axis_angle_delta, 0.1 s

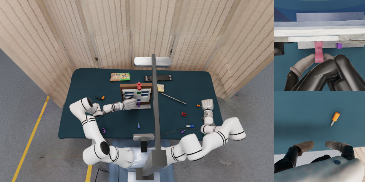R 383 -529 107, 13 -39 -91, 99 0 14, 25, tips 14 95 118, 4 121 150, -8 78 94, -25 82 77, -43 76 77. L 422 81 140, 32 -3 -95, 0 -100 3, 12, tips 16 97 112, 44 110 138, 34 75 79, 51 74 70, 61 80 51. Camera -129 49 1255, 51 -2 -86, -2 -100 0

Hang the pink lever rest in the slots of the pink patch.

right position: 0.0 0.0 0.0; rotation: -0.05 -0.44 0.90 0.2; thumb: 0.0 0.0 -0.1; index: 0.0 -0.1 0.0; little: 0.0 0.0 0.0
left position: -0.1 0.1 -0.2; gripper: 3.7; thumb: 0.3 -0.2 0.6; index: 0.1 1.0 0.4
